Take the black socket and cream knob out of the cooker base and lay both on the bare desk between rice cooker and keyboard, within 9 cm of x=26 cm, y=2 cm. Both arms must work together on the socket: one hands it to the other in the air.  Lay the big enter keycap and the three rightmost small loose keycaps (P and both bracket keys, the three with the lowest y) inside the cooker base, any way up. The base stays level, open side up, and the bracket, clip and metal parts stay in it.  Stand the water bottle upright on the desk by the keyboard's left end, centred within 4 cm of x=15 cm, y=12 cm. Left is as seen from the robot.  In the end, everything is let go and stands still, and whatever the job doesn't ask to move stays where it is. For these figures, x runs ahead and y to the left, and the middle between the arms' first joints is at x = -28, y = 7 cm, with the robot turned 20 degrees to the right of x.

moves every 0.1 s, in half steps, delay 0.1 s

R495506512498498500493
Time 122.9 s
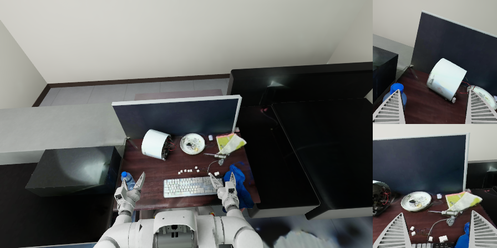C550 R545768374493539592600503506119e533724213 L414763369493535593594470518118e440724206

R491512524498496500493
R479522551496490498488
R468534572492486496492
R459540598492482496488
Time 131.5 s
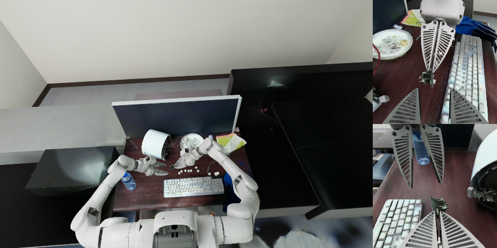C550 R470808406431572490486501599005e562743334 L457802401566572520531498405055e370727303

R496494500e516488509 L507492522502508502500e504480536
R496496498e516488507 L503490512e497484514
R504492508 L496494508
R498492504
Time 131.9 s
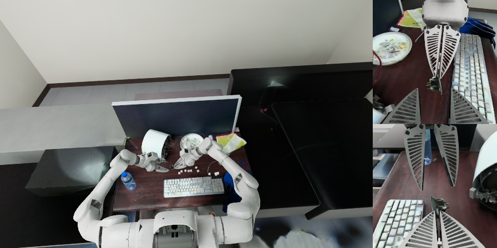C550 R470808405432572490486501599005e563742335 L458801404566573518528499404055e371725310

R496494502
R498496500
hold
hold
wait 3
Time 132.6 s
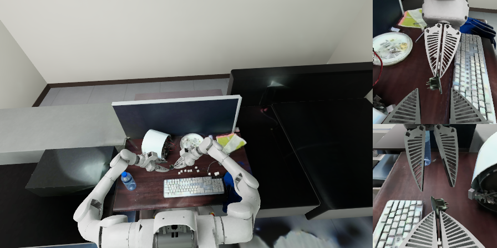C550 R469807406431572490486501599005e564742336 L458801404566573518528499404055e371725310

hold
L506506500
L510510503
L520520505500500502495
L526528509502500502495
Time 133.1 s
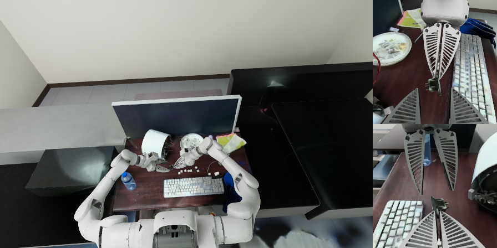C550 R469807406431572490486501599005e564742336 L460803404566573518527499404053e372725311

L530530510e513504519
L528528509e513502521
L515512511
L510506509
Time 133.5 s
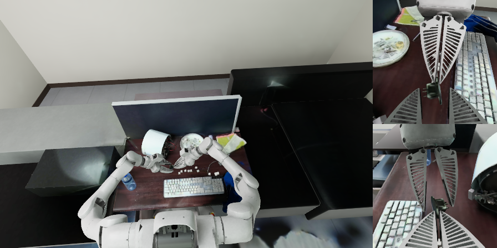C550 R469807406431572490486501599005e564742336 L465809405566573518527499404050e374727314

L502504504500500500495
L500502502500500500495
L498500502500500500491
L500500500500500500491
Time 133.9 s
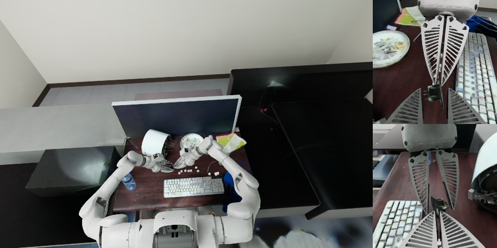C550 R469807406431572490486501599005e564742336 L466809406566573518528499404042e375727314

L500500500500500500491
L500500500500500500491
L500500500500500502491
L498500500500500502491
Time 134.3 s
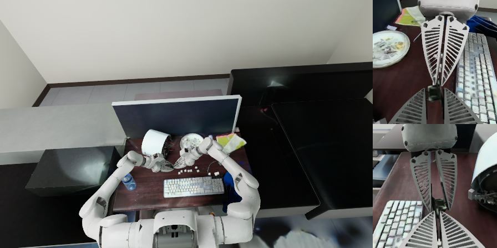C550 R469807406431572490486501599005e564742336 L466809406566573518528499404027e375727314

L498500500500500500491
L498500500500500500491
L498500500500500500495
R500500500500500500516 L498500500500500500495
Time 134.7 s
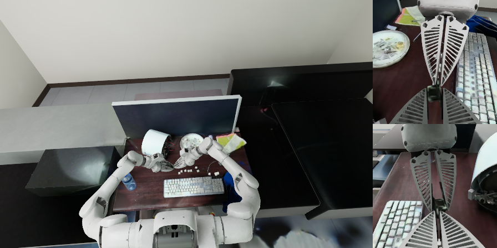C550 R469807406431572490486501599005e564742336 L466809406566573518528499404026e375727314

R500500500500500500516 L498500500500500500495
R500500500500500500511 L500500500500500500506
hold
hold
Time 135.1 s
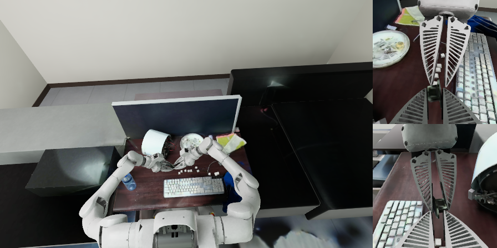C550 R469807406431572490486501599019e564741336 L466809406566573518528499404026e375727314

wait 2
R510492503500500500506 L492506500500494502500
R518484505500500500506 L484512499500488502500
R541470520502500502528 L468526496498472502500
R560458535502502502526e539462518 L454538496496460504500
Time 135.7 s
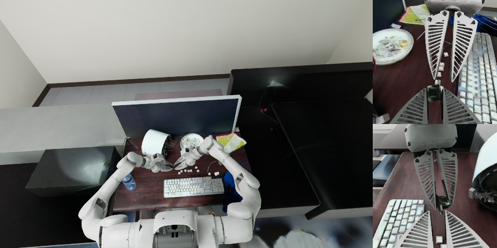C550 R473805406431571489485501599035e566740336 L462810408563573526537501407026e374729310

R572462548502502500515e535454526 L443554485492450506500
R579468562 L439560483492444504500
R555476551 L439566477492442504500
R534488534 L443570473490442503500
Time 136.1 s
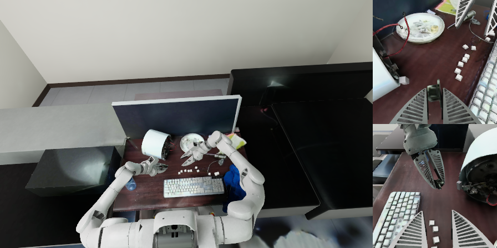C550 R486799414431572490486501599049e570734340 L448819410546576547570501429026e375737297

R513492517e507476514 L457564476490452501500
R502496506e513476511 L469556478492460500500
R505490514 L481542487496474500500
R503492512 L493536488498486500500
